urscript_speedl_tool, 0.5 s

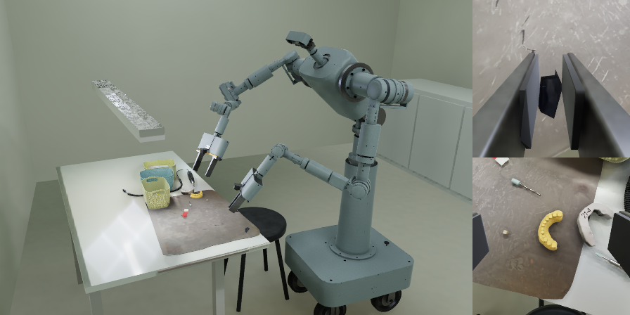R -162 741 1845, -40 84 -36, -68 0 74, 88. L -14 802 1586, -58 81 -1, -1 0 100, 16. Camera 866, 0 34 94, 100 0 0

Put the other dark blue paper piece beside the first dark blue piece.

speedl(in_tool([0.000, 0.000, 0.000, 0.00, 0.00, 0.00]), a=5) # right
rq_move(1) # right
speedl(in_tool([-0.085, -0.026, 0.030, 0.00, 0.00, 0.00]), a=5) # left
rq_move(223) # left
